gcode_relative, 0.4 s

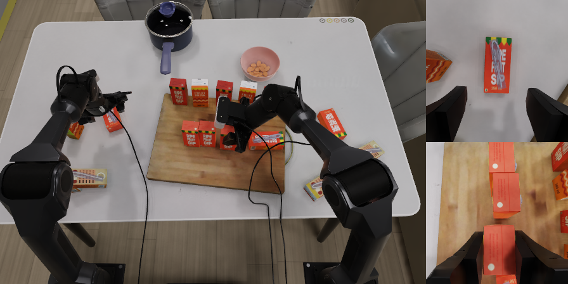R 375 -42 105, 6 47 -88, 99 -12 0, 29. L 451 312 92, 27 7 -96, 38 -92 4, 71. Camera -9 -1 863, 43 0 -90, -1 -100 0

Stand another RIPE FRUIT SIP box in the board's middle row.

T1 G91 G1 X-0.4 Y-0.1 Z0.1 A0.0 B0.0 C0.0 S22.8
T2 G91 G1 X0.0 Y0.0 Z-0.1 A0.0 B0.0 C0.0 S72.3
